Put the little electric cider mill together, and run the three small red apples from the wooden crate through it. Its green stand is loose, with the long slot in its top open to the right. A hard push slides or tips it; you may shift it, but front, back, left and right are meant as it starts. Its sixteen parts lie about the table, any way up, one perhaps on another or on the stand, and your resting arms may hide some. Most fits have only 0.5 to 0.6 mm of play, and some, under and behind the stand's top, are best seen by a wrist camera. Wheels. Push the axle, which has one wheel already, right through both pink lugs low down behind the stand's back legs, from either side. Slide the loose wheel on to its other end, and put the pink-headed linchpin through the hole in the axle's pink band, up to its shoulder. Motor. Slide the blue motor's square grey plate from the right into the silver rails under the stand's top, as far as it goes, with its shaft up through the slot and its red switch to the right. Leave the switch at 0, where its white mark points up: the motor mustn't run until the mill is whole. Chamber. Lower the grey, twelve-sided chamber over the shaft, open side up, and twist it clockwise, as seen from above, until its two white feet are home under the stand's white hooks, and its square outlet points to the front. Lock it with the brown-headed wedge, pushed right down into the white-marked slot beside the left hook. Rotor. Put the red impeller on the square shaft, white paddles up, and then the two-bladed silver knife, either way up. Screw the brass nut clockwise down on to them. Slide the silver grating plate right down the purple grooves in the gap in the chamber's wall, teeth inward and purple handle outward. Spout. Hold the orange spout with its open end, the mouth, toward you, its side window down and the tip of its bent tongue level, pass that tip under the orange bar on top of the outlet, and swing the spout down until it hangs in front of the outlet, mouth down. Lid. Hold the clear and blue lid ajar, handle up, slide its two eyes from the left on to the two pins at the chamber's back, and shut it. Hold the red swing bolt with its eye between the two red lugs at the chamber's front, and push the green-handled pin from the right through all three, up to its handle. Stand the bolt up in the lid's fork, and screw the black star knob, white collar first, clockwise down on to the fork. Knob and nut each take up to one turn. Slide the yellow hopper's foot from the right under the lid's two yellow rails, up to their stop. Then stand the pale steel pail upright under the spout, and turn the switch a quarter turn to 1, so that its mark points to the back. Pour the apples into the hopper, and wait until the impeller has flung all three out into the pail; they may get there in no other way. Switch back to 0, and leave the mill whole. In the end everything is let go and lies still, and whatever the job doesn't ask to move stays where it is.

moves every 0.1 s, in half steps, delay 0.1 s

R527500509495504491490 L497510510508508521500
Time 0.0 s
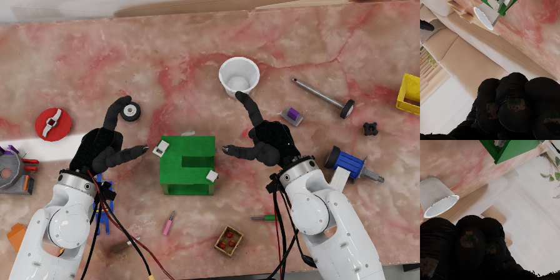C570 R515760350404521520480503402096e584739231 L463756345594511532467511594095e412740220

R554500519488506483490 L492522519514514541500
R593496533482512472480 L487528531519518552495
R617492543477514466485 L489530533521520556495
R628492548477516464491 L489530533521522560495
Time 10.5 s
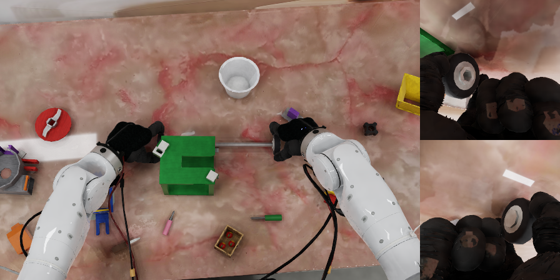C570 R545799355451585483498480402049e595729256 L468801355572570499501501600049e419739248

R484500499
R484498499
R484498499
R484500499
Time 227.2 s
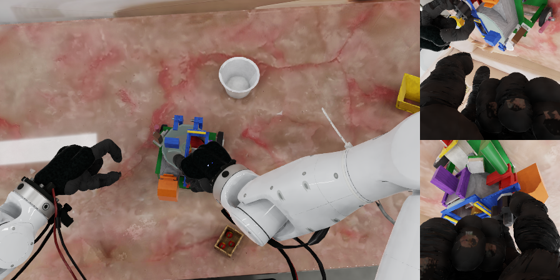C570 R491758325453587486530501405024e575654300 L457738322596528501497509600018e371685230

hold
hold
hold
R506500503500500500513
R512500503500500500513
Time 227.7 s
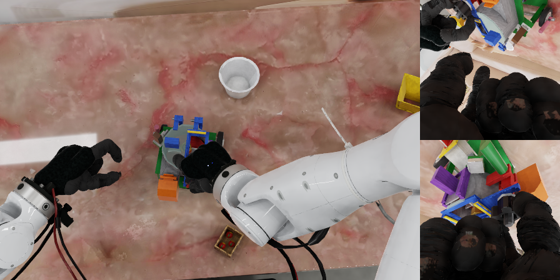C570 R491758325453587486530501405029e575654300 L457738322596528501497509600018e371685230

R510500503500500500507
R504498502
hold
hold
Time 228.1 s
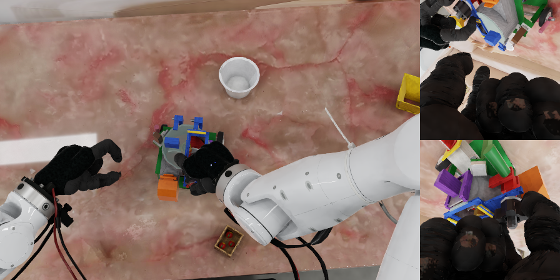C570 R492758325453587486530500405037e576654299 L457738322596528501497509600018e371685230

R502476502
R504456502
R509448507
R511452507504502500500
R535476515506506501500
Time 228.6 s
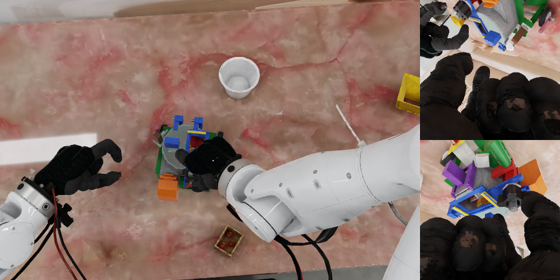C570 R493751325453587486530500405037e579649296 L457738322596528501497509600018e371685230

R554498521506508499500
R591518535508514497500
R611524540512518497500e569522470
R627530544510520497496e576528465
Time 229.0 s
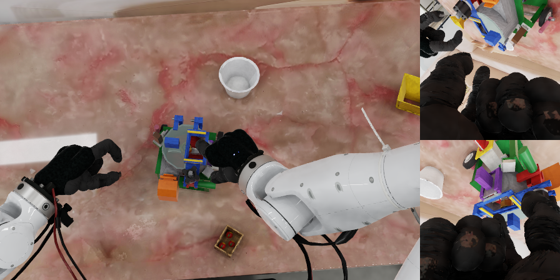C570 R506751331453588494524506403037e586648292 L457738322596528501497509600018e371685230

R629532544510520497500
R630532546512522495500
R630530548512522495500
R630532548512520497500
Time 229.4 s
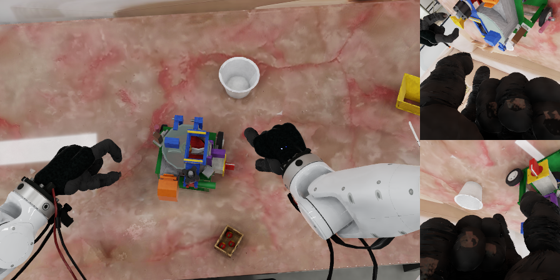C570 R530757339455589507512514402036e598652285 L457738322596528501497509600018e371685230

R630530548512520497500e552536461
R630532546511520495494e550540460
R631534544510522497494
R631534544512520497495
